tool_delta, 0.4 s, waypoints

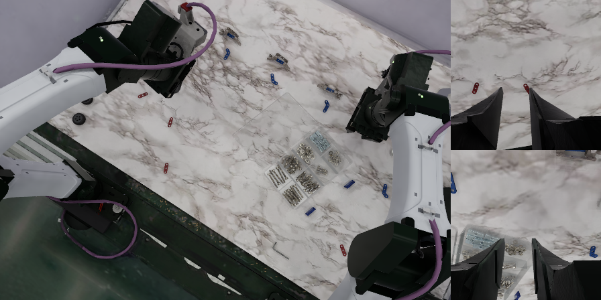R 319 705 182, 13 97 22, 90 -2 -44, 30. L -125 647 282, 31 89 34, 74 0 -68, 29. Camera 770, -1 98 19, 100 1 0

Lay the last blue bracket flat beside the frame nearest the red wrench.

R426625489506474483501 L500500500500500500501
